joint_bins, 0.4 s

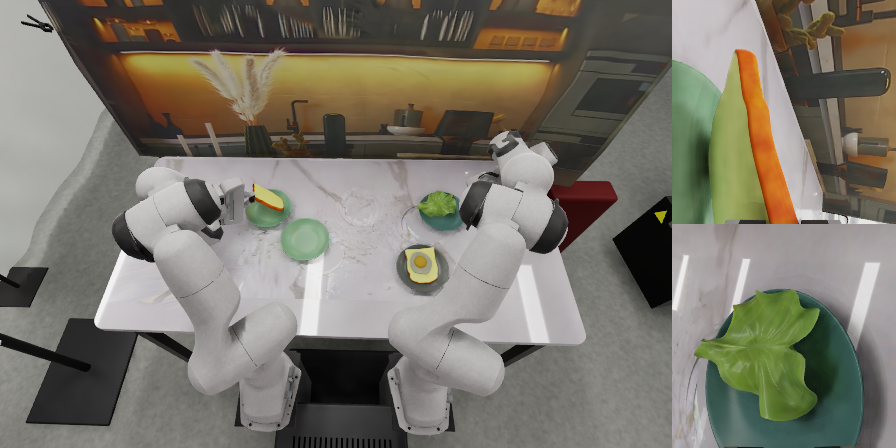R joints -29 45 -1 -87 33 106 -15, 593 -460 108, -3 60 -80, 22 -77 -59, 18. L joints 38 38 -10 -115 -82 111 105, 580 342 113, 53 -80 -29, 17 -23 96, 14. Camera -199 -8 1183, 53 3 -85, 2 -100 -2

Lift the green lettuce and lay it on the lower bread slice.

129 128 127 128 129 128 128 59 128 127 128 127 128 129 127 46
